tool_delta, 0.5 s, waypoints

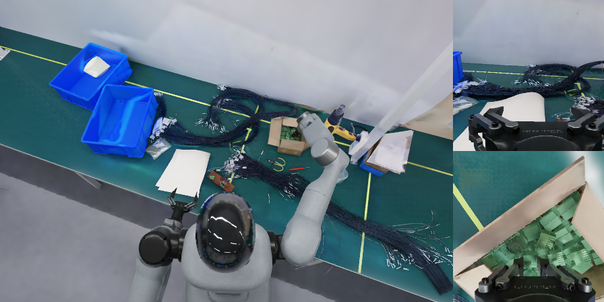R 383 1359 813, -6 94 33, -77 17 -62, 20. L -209 1230 430, 20 24 95, 98 -1 -21, 102. Camera 1398, -1 89 46, 100 1 0

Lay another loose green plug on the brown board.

R499500371500500500490
